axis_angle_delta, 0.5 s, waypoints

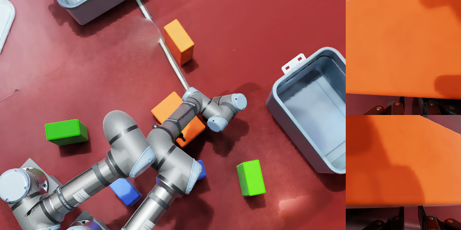R 711 -82 53, -38 48 -79, 12 87 47, 24. L 547 -56 54, 34 20 -92, -12 -96 -26, 24. Camera 329 -302 2411, 13 11 -99, 67 -74 0

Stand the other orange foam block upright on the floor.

right position: -0.2 0.2 2.6; rotation: 0.36 0.87 0.35 0.3
left position: 0.4 -0.1 2.9; rotation: -0.09 -0.99 -0.06 0.5; gripper: 2.4
